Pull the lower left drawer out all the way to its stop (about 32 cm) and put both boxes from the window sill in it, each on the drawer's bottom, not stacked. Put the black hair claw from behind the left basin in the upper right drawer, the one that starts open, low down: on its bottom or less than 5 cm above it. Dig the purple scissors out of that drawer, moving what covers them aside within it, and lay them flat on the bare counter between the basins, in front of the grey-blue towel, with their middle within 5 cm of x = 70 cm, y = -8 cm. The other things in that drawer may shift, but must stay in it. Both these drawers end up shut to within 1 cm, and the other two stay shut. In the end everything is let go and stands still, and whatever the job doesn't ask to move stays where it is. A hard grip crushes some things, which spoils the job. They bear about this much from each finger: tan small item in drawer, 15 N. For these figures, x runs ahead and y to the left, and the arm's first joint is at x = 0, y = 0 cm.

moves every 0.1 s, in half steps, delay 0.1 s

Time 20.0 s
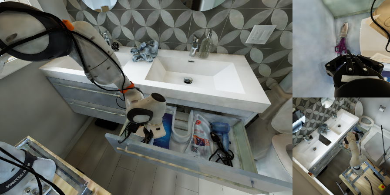C546 R491677324478596480531526591001e433521328

R500506482
R498504486
R497502490
R496500495
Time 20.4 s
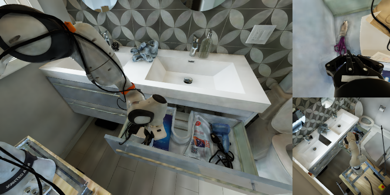C546 R491678322478595479531528591001e434522328

R497500497
R497500497
R497500497
R500480503
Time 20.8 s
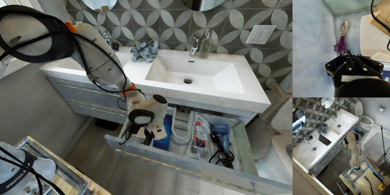C546 R491678322477595479531528591001e434522328

R501462507
R485452513496506495514
R466446519494514490511
R439448521493522485524
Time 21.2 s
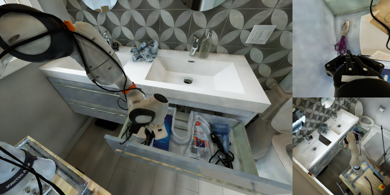C546 R492676322477595478532529590008e433522328

R419456519492528481515
R425464517494526481514
R431470514497524481519
R445470518500522482514
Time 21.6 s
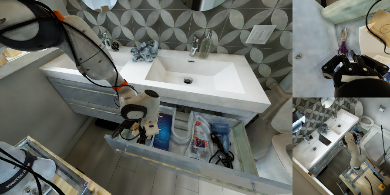C546 R484673322480594474542532585029e426517332

R455470525501522483511
R462468527504520483500
R471470527504516483500
R475476526504514486500
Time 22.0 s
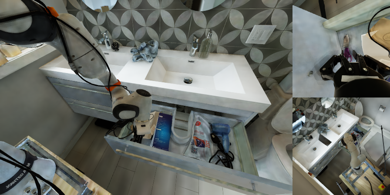C546 R478672322483594472549533581042e422515334

R478484524505512488500
R481488524507510489500
R483492523507510489500
R487492524507510489500
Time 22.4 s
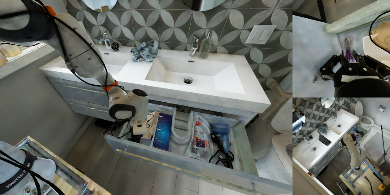C546 R475673322484594471552533579042e420514335

R489490528507508489500
R493488529508506491500
R493488529506506492500
R493488529506506492500
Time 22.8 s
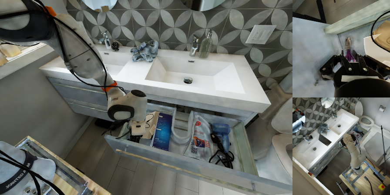C546 R475673321485595471554532578042e419514335

R493488529506506492500
R492488528508504494500
R491488521505502496500
R493488511
